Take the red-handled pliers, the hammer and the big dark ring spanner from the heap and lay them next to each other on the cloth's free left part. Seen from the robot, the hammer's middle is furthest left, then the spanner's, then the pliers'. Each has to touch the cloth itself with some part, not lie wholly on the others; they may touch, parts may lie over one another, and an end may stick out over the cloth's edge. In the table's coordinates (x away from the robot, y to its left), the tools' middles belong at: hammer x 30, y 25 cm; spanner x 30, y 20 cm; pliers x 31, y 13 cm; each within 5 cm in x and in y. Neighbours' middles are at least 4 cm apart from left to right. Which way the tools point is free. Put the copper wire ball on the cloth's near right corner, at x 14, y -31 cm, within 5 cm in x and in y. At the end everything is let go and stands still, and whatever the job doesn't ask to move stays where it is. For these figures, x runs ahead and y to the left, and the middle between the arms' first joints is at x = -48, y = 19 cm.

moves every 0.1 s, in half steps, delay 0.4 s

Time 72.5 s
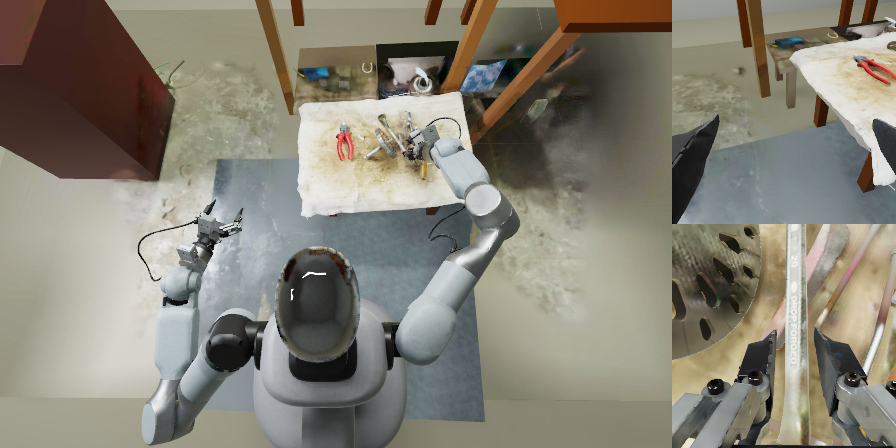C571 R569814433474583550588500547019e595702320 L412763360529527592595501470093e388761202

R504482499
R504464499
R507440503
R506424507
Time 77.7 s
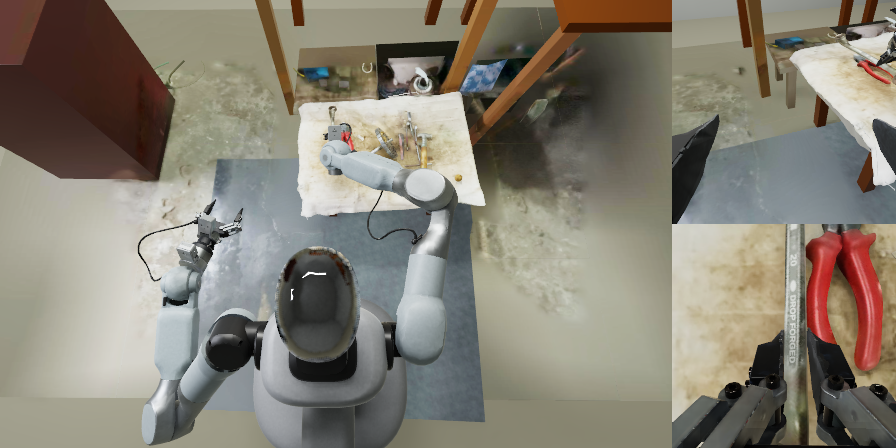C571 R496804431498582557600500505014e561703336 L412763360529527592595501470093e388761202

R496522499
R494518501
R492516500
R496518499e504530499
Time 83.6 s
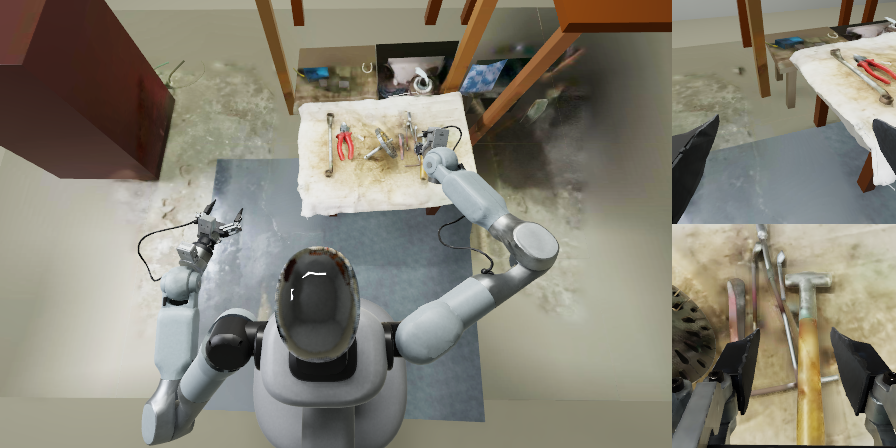C571 R582788426508573567599500488046e617709298 L412763360529527592595501470093e388761202

R516510499
R514508499
R514510497502504500500
R514508497e500492500
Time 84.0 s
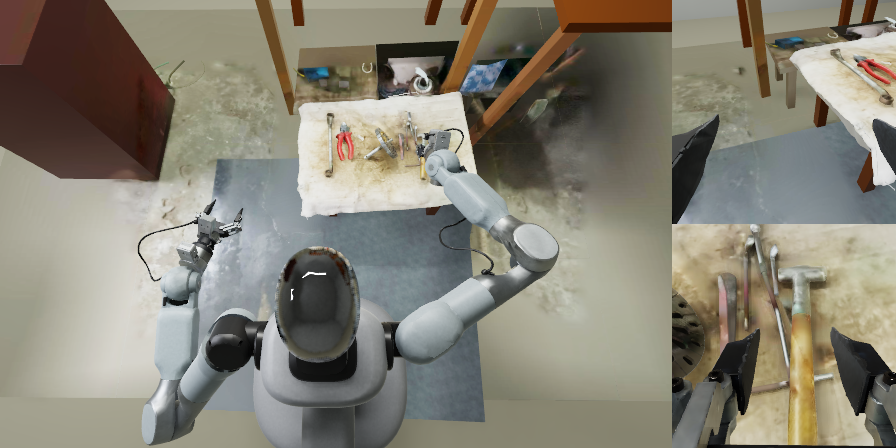C571 R584790425508573567599500489046e618709297 L412763360529527592595501470093e388761202

R507506496e498490500
R504498499
hold
hold
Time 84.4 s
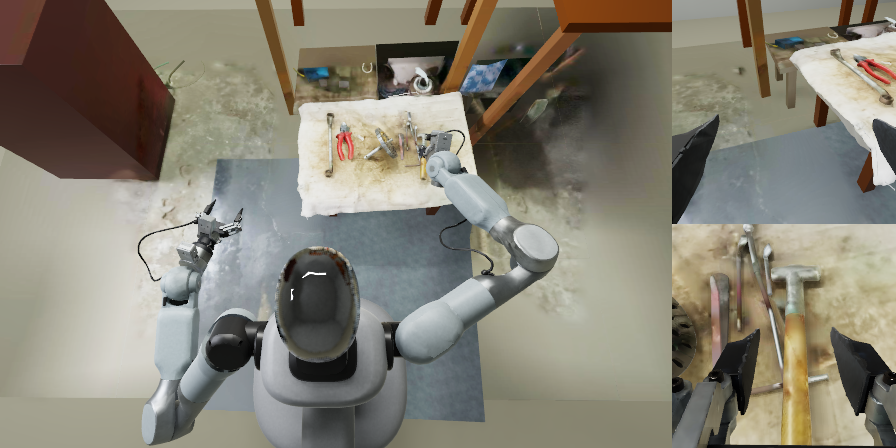C571 R586792425509573568599500487046e618710297 L412763360529527592595501470093e388761202

hold
hold
R501510504
R502522508
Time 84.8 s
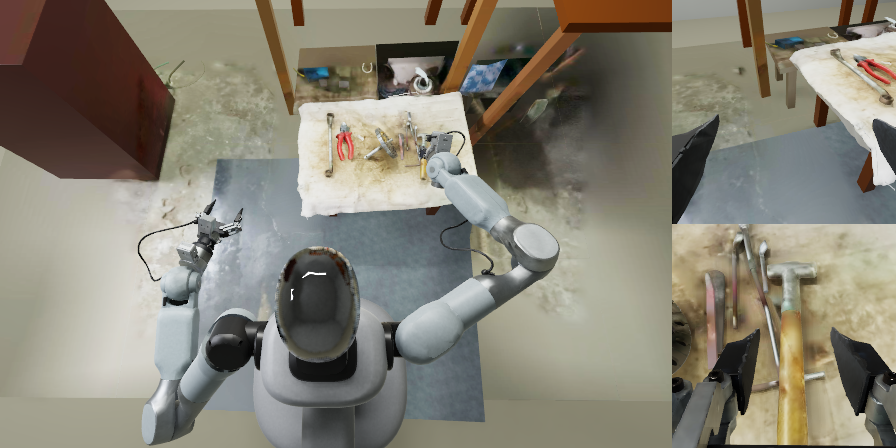C571 R586792425509573568599500487046e618709297 L412763360529527592595501470093e388761202

R503536512
R504544511
R505548513
R505548513498498498500
R504542511
R506538509
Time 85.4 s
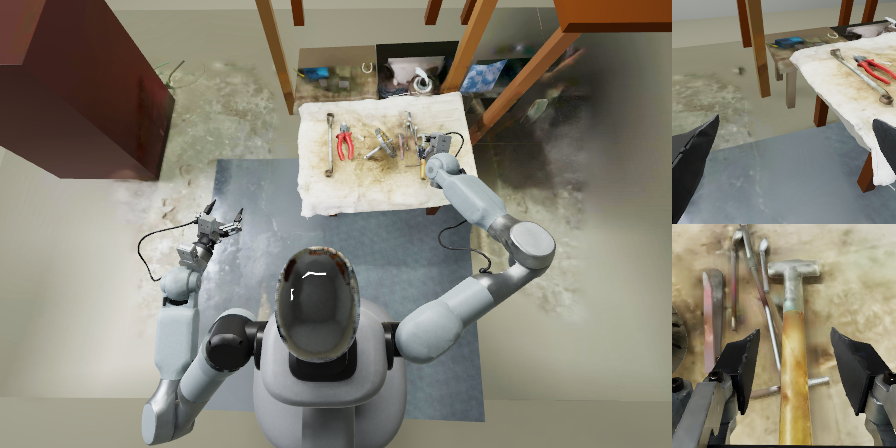C571 R586796427509573568599501487046e617710299 L412763360529527592595501470093e388761202

R503534505e493524508
R503530503e495524505
R503522503
R501516504
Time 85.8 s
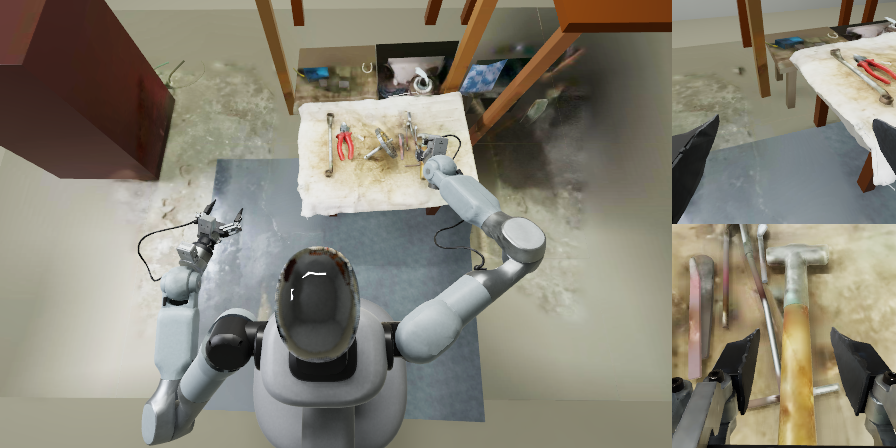C571 R586805429508573568599500488046e614713302 L412763360529527592595501470093e388761202

R501514504
R500516502
R500512502
R500512502
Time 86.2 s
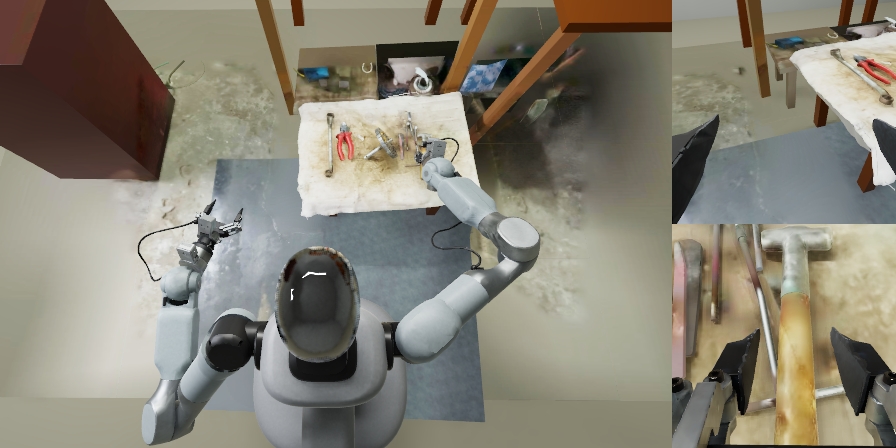C571 R587810430508573567599500488046e613716303 L412763360529527592595501470093e388761202

R500512502
R502510500
R502504500
hold
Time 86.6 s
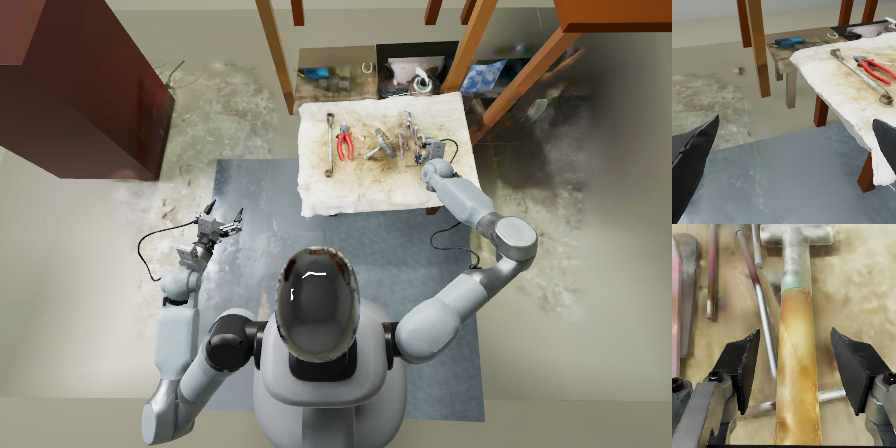C571 R587812430508573568599500488046e613718304 L412763360529527592595501470093e388761202

hold
R500502500500500500460
R500502500500500500460
R500502500500500500463
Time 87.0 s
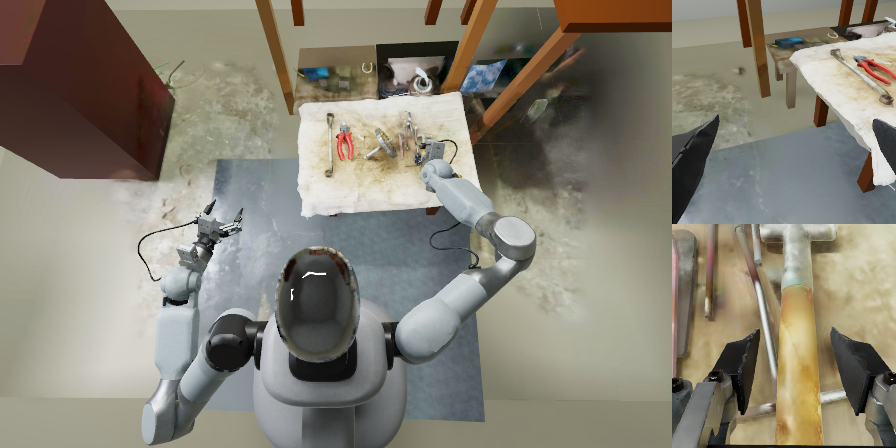C571 R587813431508573568599500488046e612718304 L412763360529527592595501470093e388761202

R500500500500500500477
R500500500500500500477
R500500500500500500477
R500482498
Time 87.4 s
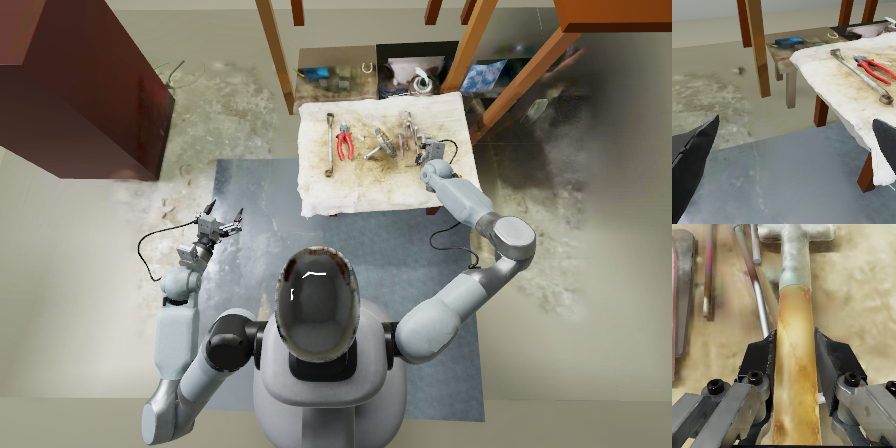C571 R587814431509573568599500488024e612718304 L412763360529527592595501470093e388761202

R499466496
R500440498
R500420502
R499426504
R499442504e511492485
R500470502e506502490
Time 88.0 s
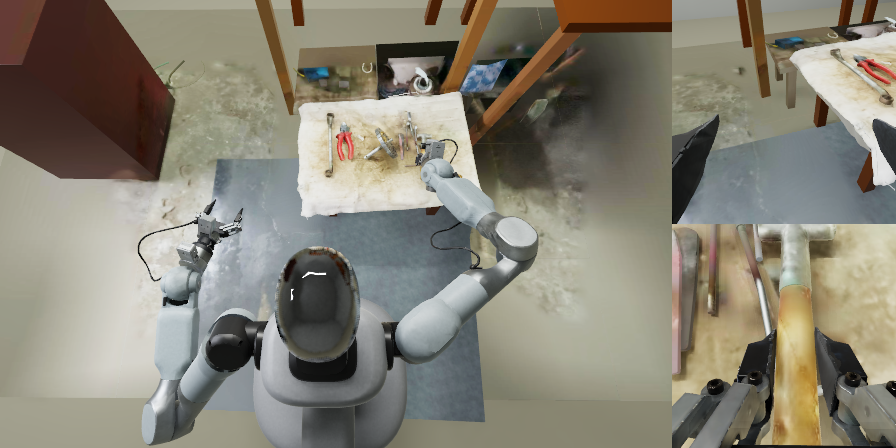C571 R587811429509574566599499488024e613717304 L412763360529527592595501470093e388761202

R501484504
R502494502
R502492502
R503492503
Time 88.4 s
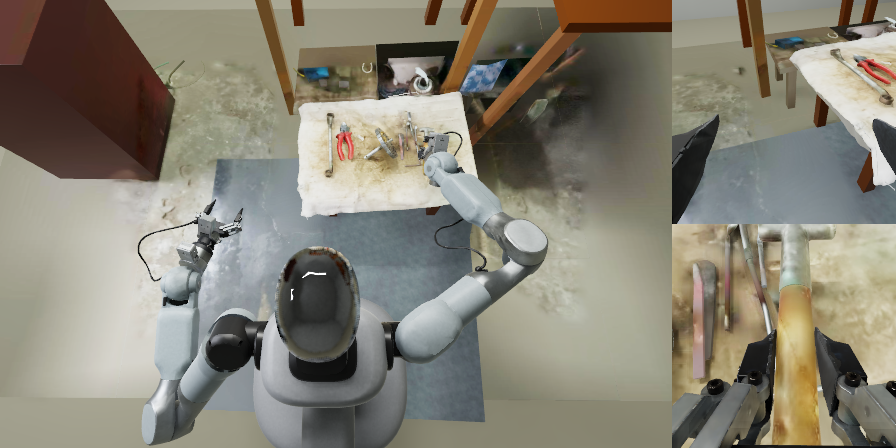C571 R586800429509574567599499488024e615713301 L412763360529527592595501470093e388761202

R501492504
R500494502
R500496502
hold
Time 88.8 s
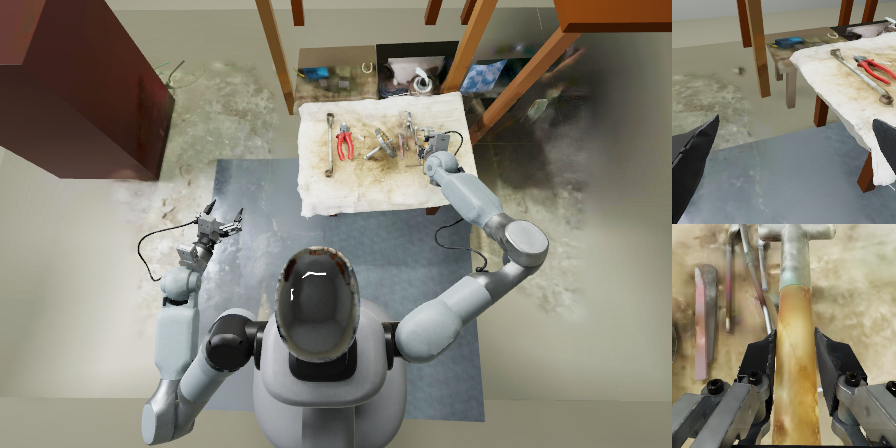C571 R586800429508574567599500488024e615714300 L412763360529527592595501470093e388761202

hold
R488486503
R478474503
R457460507
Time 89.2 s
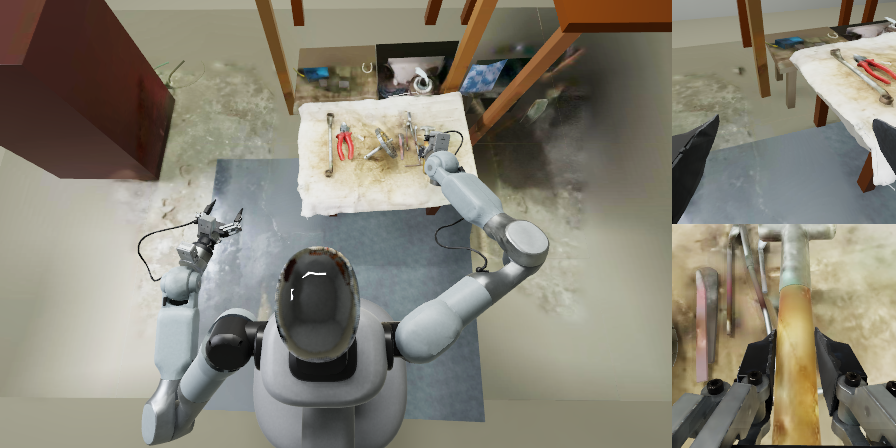C571 R587799429508573567599500488024e615714300 L412763360529527592595501470093e388761202

R442454508502496502490
R435452510502494502490
R436458508
R432462508
R430464509500496500490
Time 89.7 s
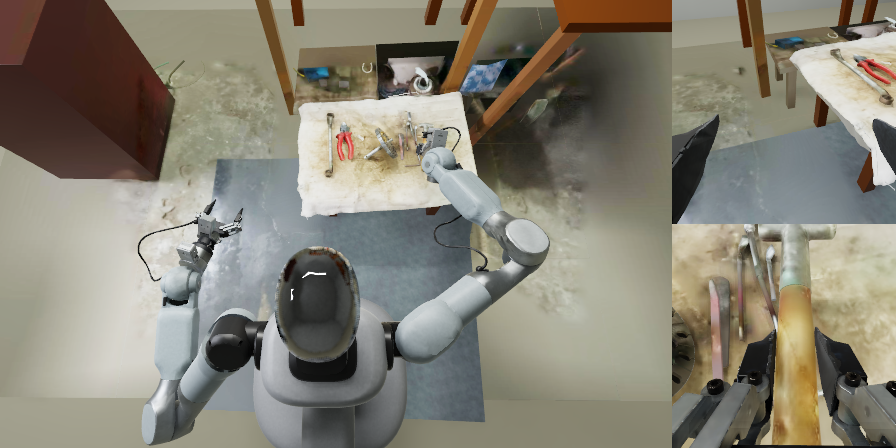C571 R583793430509573567599499487024e615712302 L412763360529527592595501470093e388761202

R428470509502494500490
R428474509
R426480508
R422482511500496502490
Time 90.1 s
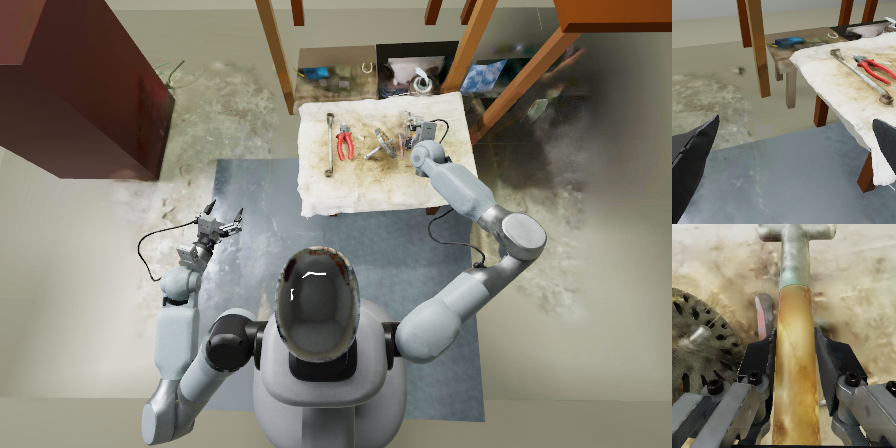C571 R571785432508573568599500489024e612710305 L412763360529527592595501470093e388761202

R424486510
R427492512502496500490
R427496512
R426500510
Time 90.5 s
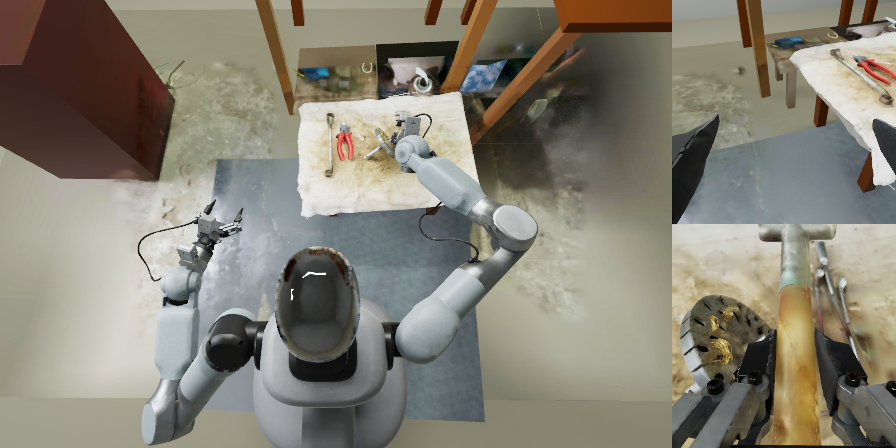C571 R557780433507572569600500491024e607709311 L412763360529527592595501470093e388761202

R426504510500496500490
R426504510e461520529
R430504509e459522529
R426504508500498502490
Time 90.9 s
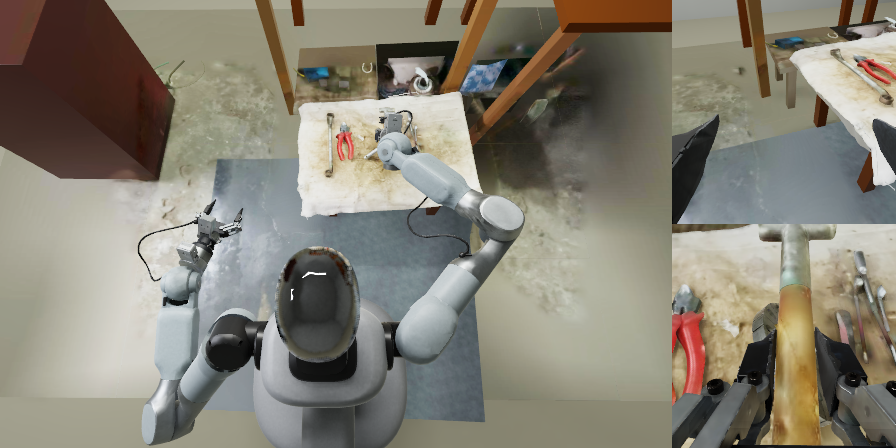C571 R543778436505572570600500493024e600709317 L412763360529527592595501470093e388761202

R426504508
R428506509500496500490
R428510509
R430514509
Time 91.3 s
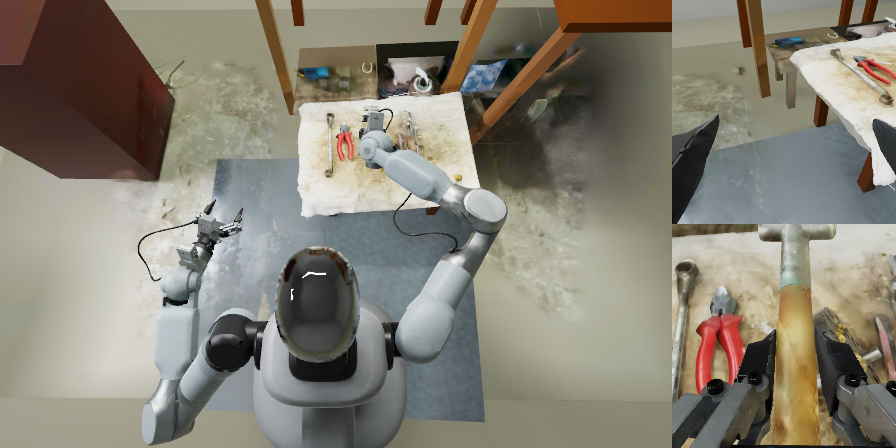C571 R529778438504571570600500495024e592711324 L412763360529527592595501470093e388761202

R430520509500498500490e448530524
R430524509e449534519
R434532506498498500490
R434532508500496500490
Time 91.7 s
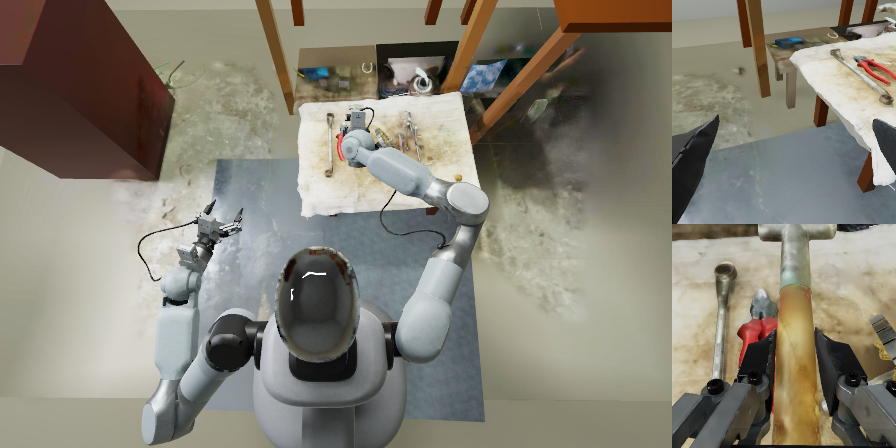C571 R515779439503571570600500496024e582713329 L412763360529527592595501470093e388761202

R439536509
R442544506
R444552506500498500490e448540507
R446554505e450544505
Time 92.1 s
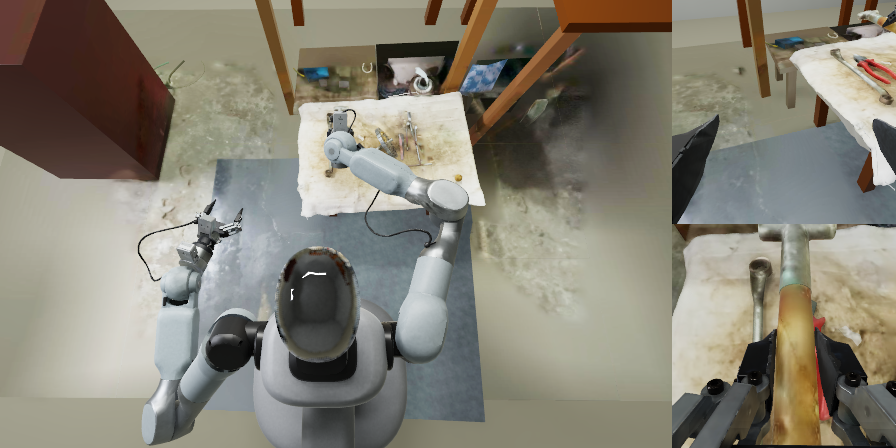C571 R501783441501571571600500498024e571718333 L412763360529527592595501470093e388761202

R452558504498498500490
R450556505
R458560505500498500490
R464560502
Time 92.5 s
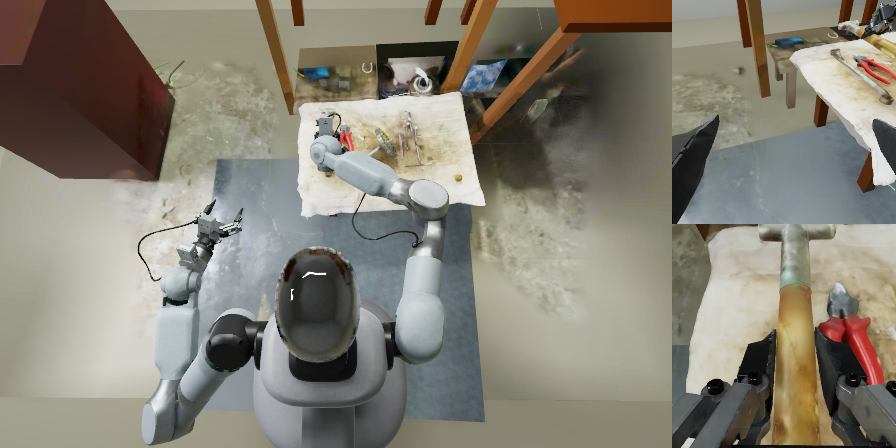C571 R490790443500570572600500500024e561723335 L412763360529527592595501470093e388761202

R478542501
R486532501500498498490e478528494
R488532503e482530494
R489528496
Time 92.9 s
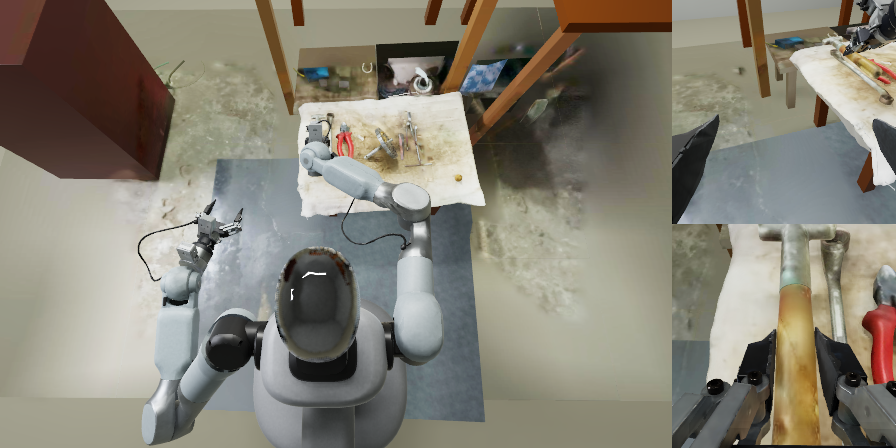C571 R480801444499570571600501501024e552729336 L412763360529527592595501470093e388761202

R489522496
R492520500
R493526497
R495524497
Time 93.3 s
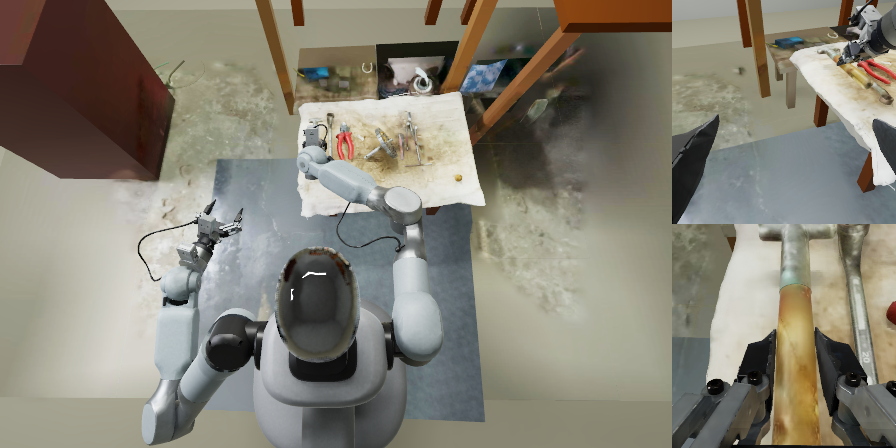C571 R478807445499570571600500502024e547734335 L412763360529527592595501470093e388761202

R497522497
R498520498
R495516497
R495514497
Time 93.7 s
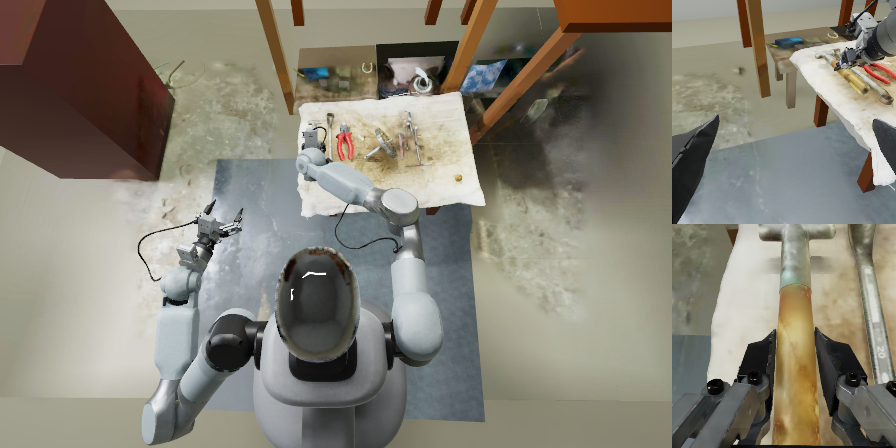C571 R477810445499570571600500502024e545735334 L412763360529527592595501470093e388761202

R495514497
R497512497
R497508497e499512496
R495504497
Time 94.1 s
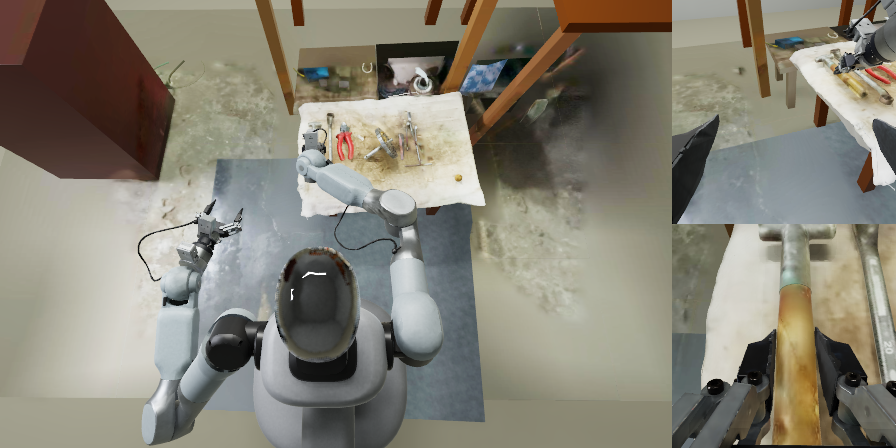C571 R477813445499570571600500502024e544737334 L412763360529527592595501470093e388761202

R495506497
R497504497
R497504497
R497504497
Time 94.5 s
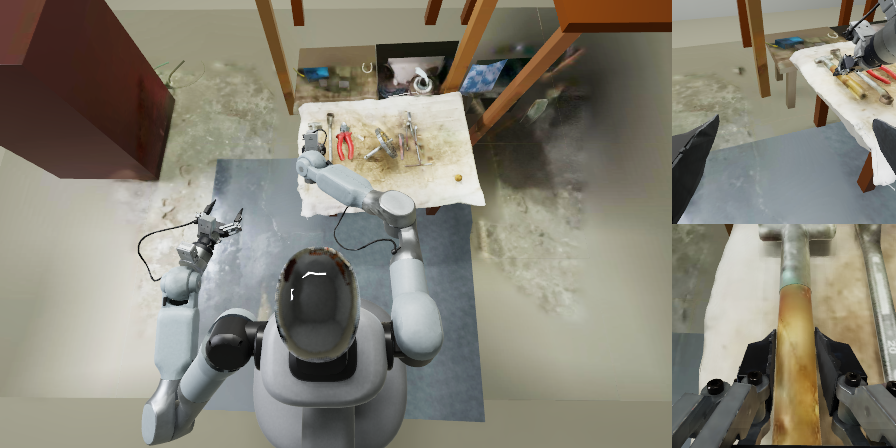C571 R476814445499570572600500502024e544738334 L412763360529527592595501470093e388761202

R498502498
hold
hold
hold
hold
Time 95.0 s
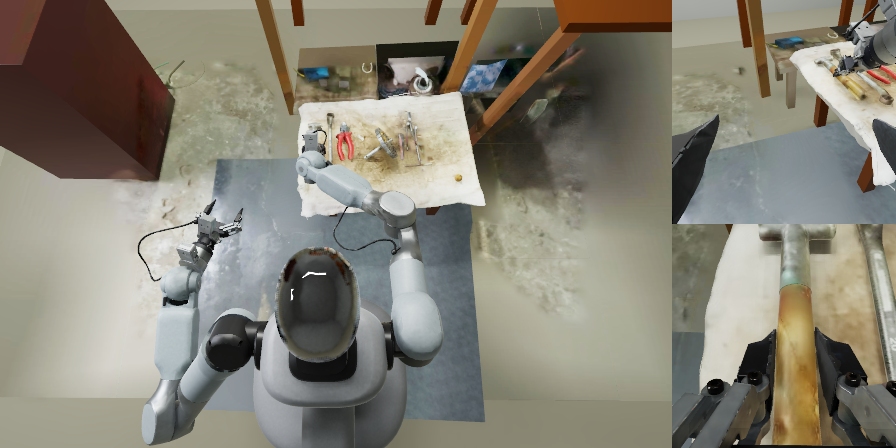C571 R476814445499570571600500502024e544738334 L412763360529527592595501470093e388761202

R500500500500500500519
R500500500500500500519
R500500500500500500517
R500502500500500500507
hold
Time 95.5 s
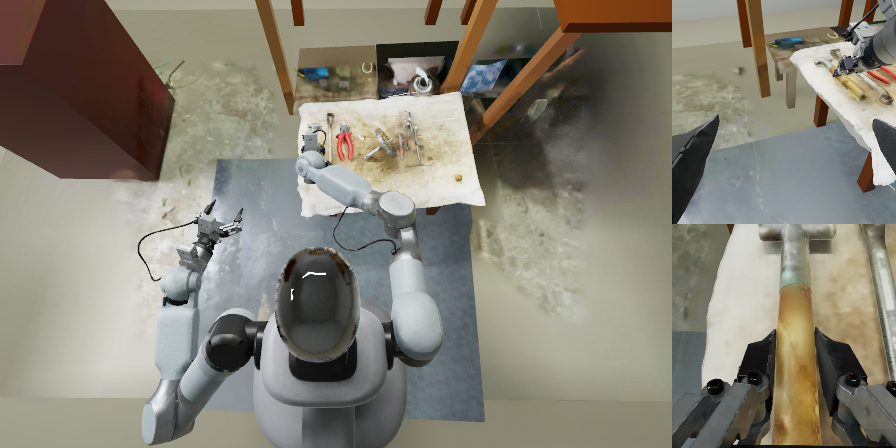C571 R476814445498570571600500502025e544738334 L412763360529527592595501470093e388761202

hold
hold
hold
R501484496
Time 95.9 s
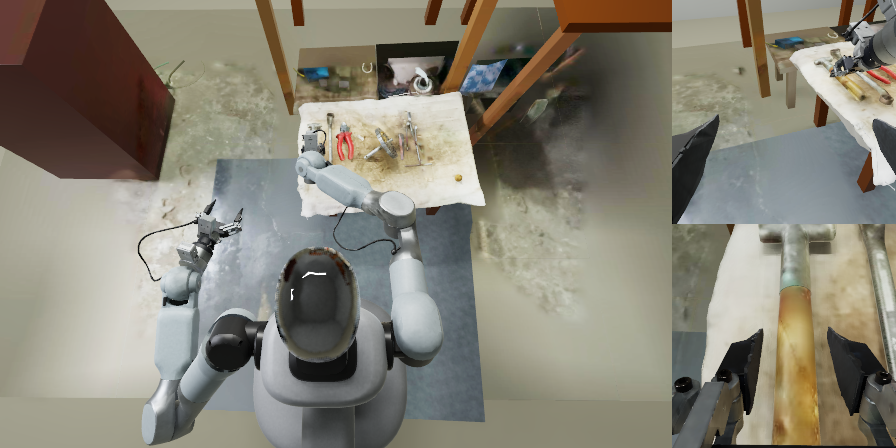C571 R476814445498570571600500502042e544738334 L412763360529527592595501470093e388761202

R500468492
R503444487
R507434484
R508430480500500502512
R509432474500498502512e545492499
R514436468500498502521e548496496
R517438464500500502515
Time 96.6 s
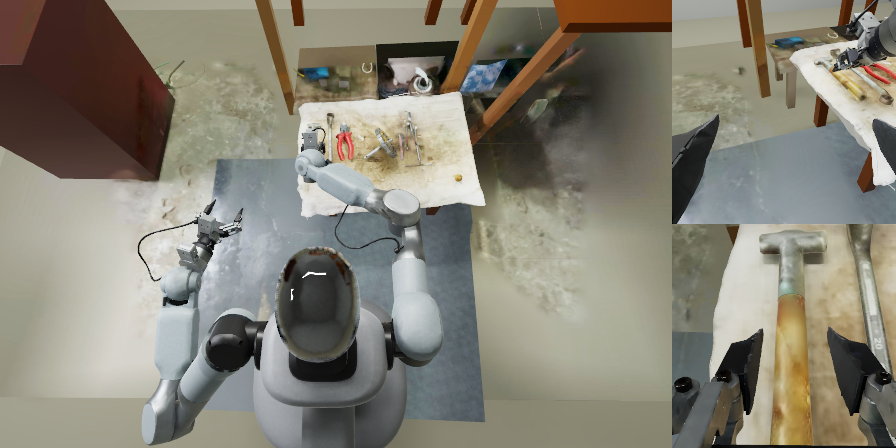C571 R477807443499570571600499502042e548736334 L412763360529527592595501470093e388761202

R517440464500498500521
R515436466502498500514
R519438465502500502520
R517438464500498502514
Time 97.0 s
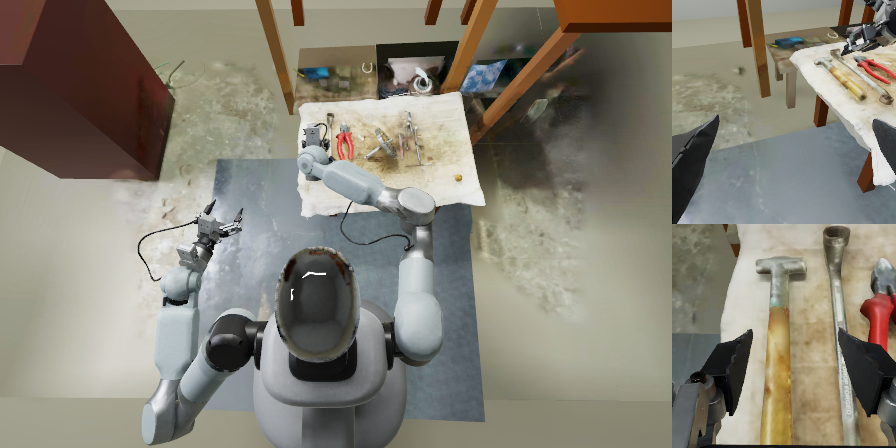C571 R480795438499570571600500502058e556733334 L412763360529527592595501470093e388761202

R515448472500498502515
R510458481500498500509
R506480489500500500506
R503490497
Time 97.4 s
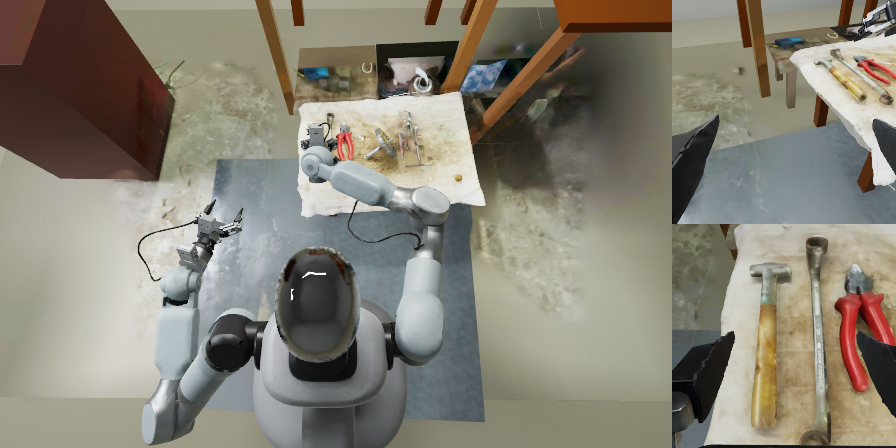C571 R484783430499570571600500502080e564730333 L412763360529527592595501470093e388761202

hold
R504500501
hold
hold
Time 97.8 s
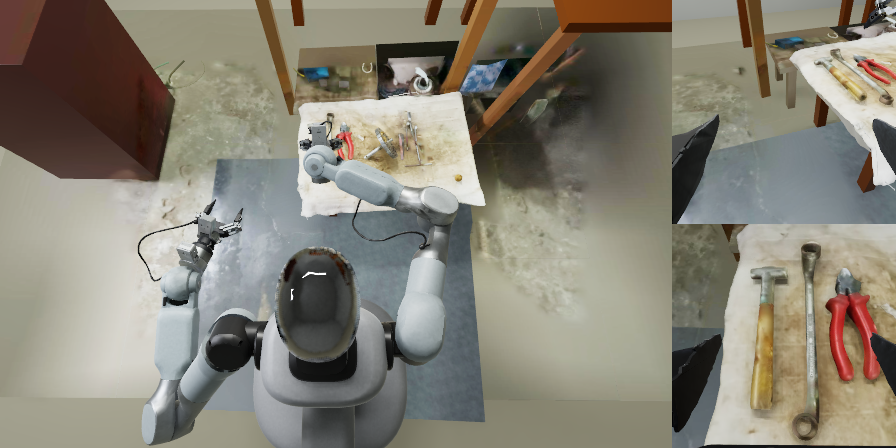C571 R485777427498570571600500503092e568727333 L412763360529527592595501470093e388761202

hold
hold
hold
hold
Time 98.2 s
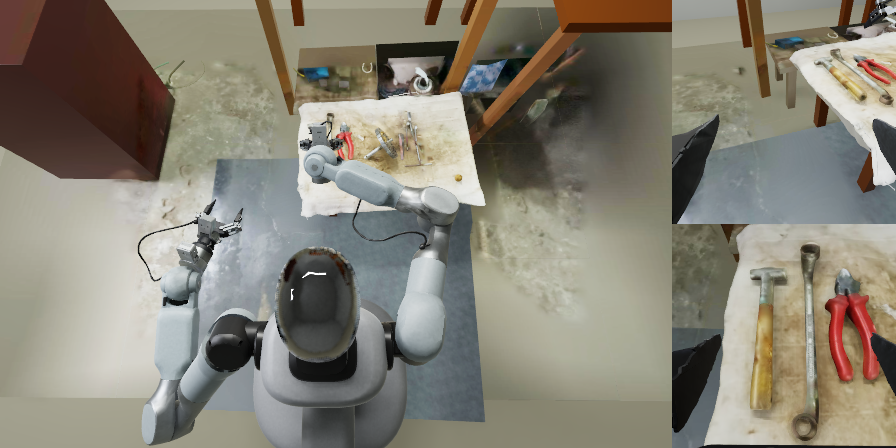C571 R485777427498570572600500502092e568727333 L412763360529527592595501470093e388761202

hold
hold
hold
hold
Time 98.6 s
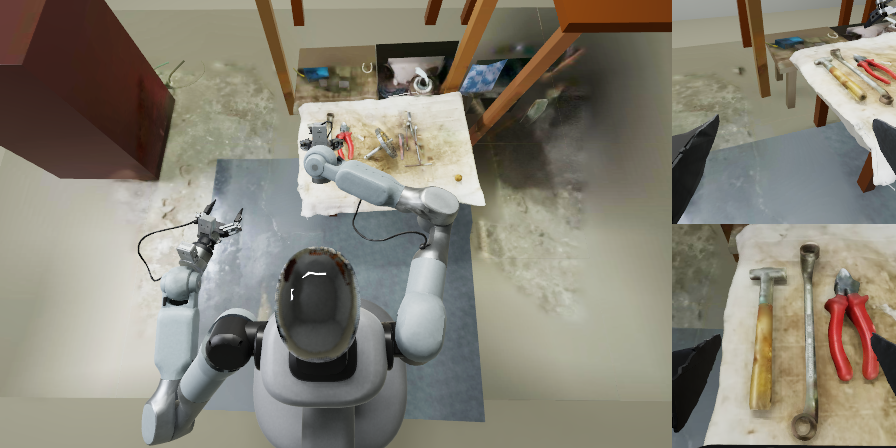C571 R486777427498570572600500502092e568727333 L412763360529527592595501470093e388761202

hold
hold
hold
hold
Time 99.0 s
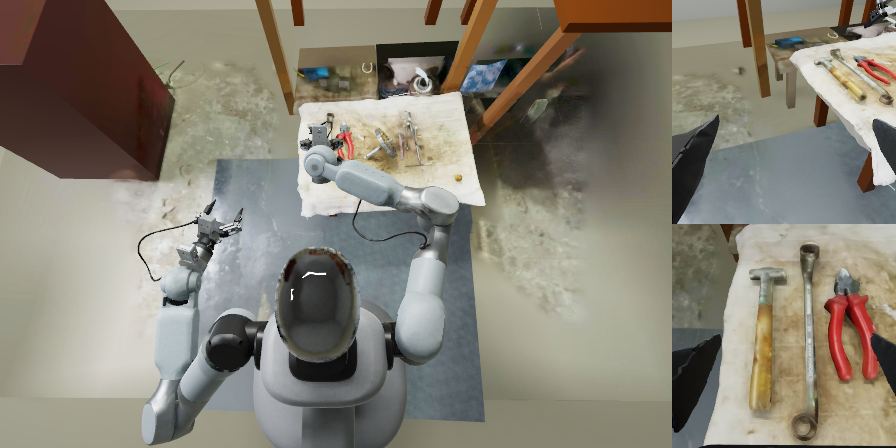C571 R486777427498570572600500502092e568727333 L412763360529527592595501470093e388761202

done
